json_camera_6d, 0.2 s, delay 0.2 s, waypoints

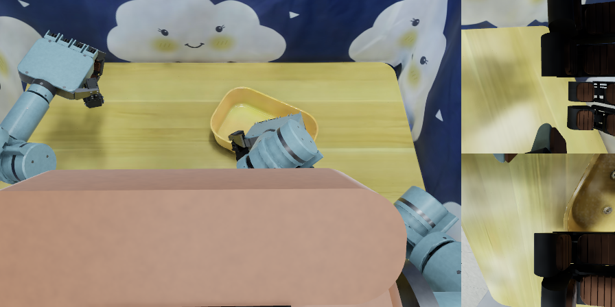R 94 31 855, 18 90 40, -60 42 -67, 143, tips -78 -43 123, -125 -203 93, -99 -215 88, -14 -81 61, 5 -92 53. L -300 -146 825, -18 42 89, -10 -91 41, 18, tips -72 83 100, -69 108 104, -47 120 105, -12 82 60, 8 91 52. Camera 846, 1 -44 -90
{"right": {"position": [0.094, 0.031, 0.855], "rotation": [0.776, 0.122, -0.619, -0.604, 0.424, -0.675], "gripper": 0.143, "thumb": [-0.078, -0.043, 0.123], "index": [-0.125, -0.203, 0.093], "middle": [-0.099, -0.215, 0.088], "ring": [-0.014, -0.081, 0.061], "little": [0.005, -0.092, 0.053]}, "left": {"position": [-0.300, -0.146, 0.825], "rotation": [-0.980, 0.013, -0.200, -0.095, -0.909, 0.406], "gripper": 0.018, "thumb": [-0.072, 0.083, 0.100], "index": [-0.069, 0.108, 0.104], "middle": [-0.047, 0.120, 0.105], "ring": [-0.012, 0.082, 0.060], "little": [0.008, 0.091, 0.052]}}

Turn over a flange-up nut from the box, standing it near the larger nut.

{"right": {"position": [0.099, 0.024, 0.858], "rotation": [0.776, 0.121, -0.619, -0.604, 0.424, -0.675], "gripper": 0.145, "thumb": [-0.078, -0.044, 0.123], "index": [-0.124, -0.202, 0.094], "middle": [-0.099, -0.214, 0.090], "ring": [-0.014, -0.081, 0.062], "little": [0.005, -0.092, 0.053]}, "left": {"position": [-0.300, -0.147, 0.825], "rotation": [-0.981, 0.016, -0.195, -0.096, -0.908, 0.408], "gripper": 0.019, "thumb": [-0.071, 0.083, 0.100], "index": [-0.069, 0.107, 0.104], "middle": [-0.047, 0.120, 0.105], "ring": [-0.012, 0.082, 0.061], "little": [0.008, 0.092, 0.053]}}
